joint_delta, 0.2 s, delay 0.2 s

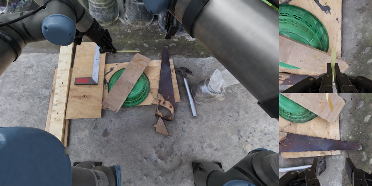R joints -59 -110 -72 -88 90 -60, 613 -85 296, 0 1 -100, 100 0 0, 47. L joints -80 -108 -94 -73 67 280, 606 167 186, 0 -41 -91, 100 0 0, 5. Camera 211 31 704, 31 1 -95, 0 -100 -1

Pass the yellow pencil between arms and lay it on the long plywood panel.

R446552452496500446499 L623581359514525624495
